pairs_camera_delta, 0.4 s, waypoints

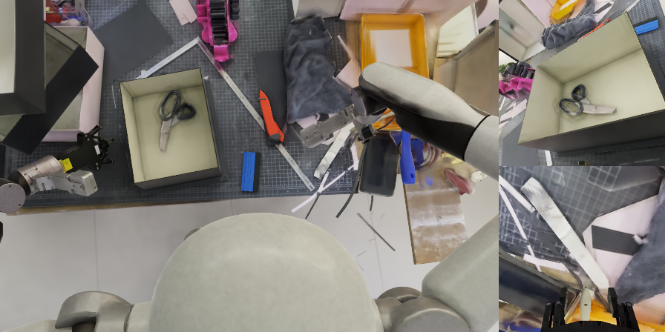R 258 -95 1039, 8 14 99, -40 -90 16, 53. L -323 -55 998, 61 -43 67, 17 89 42, 0. Camera 1062, 0 -18 -98

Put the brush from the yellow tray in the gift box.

R: position x=+1 y=+3 z=+6 rotation rx=-0.4 ry=+0.1 rz=-0.3 grip=-4 | L: position x=+0 y=+0 z=+0 rotation rx=-0.1 ry=-0.1 rz=-0.1
